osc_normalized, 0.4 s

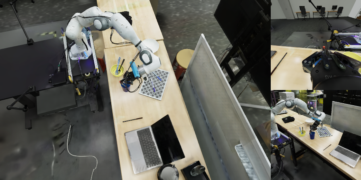R 542 246 133, 1 -90 -43, -100 -1 0, 8. Camera 1258 150 1371, -44 13 -89, 28 96 0

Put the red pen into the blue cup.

[0.002, 0.001, -0.004, 0.000, 0.000, 0.000, 1.00]
